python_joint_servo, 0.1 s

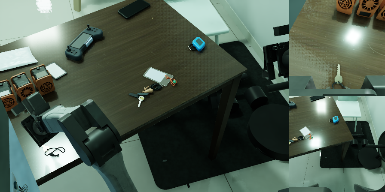R joints 1 72 72 -42 0 0, 336 -246 311, 74 1 -67, 1 -100 1, 73. L joints 28 125 84 -11 -3 -4, 445 499 76, 51 34 -79, 56 -83 0, 29. Camera -320 350 1094, 64 -17 -75, -26 -97 0
right.servo_j([0.015, 1.262, 1.252, -0.725, 0.004, -0.005])
right.gripper.move(0.073)
left.servo_j([0.492, 2.185, 1.463, -0.191, -0.058, -0.074])
left.gripper.move(0.029)

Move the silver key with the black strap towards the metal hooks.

left.servo_j([0.486, 2.118, 1.432, -0.232, -0.062, -0.079])
